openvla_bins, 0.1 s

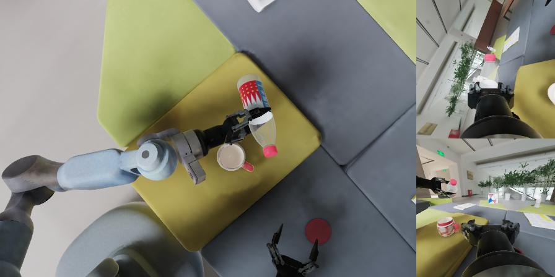R 262 264 843, 39 -88 27, 92 40 -2, 103. L 145 -56 756, 90 -36 23, -4 47 88, 64. Camera 1059, 0 -7 -100

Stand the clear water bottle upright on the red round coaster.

126 128 130 129 128 121 255 136 136 123 113 129 134 58
